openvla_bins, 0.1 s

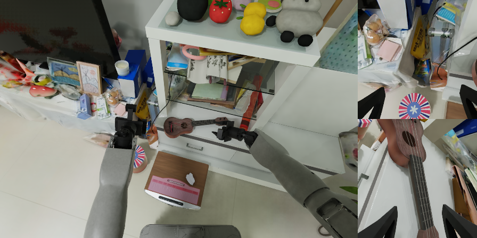R 192 45 948, -71 -20 67, 10 -98 -18, 52. L -216 8 838, -7 -34 94, 99 11 12, 89. Base. Camera 1290, 0 -53 -85

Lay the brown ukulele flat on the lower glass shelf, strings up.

124 122 132 131 128 118 139 128 128 128 128 128 128 252 128 128 128
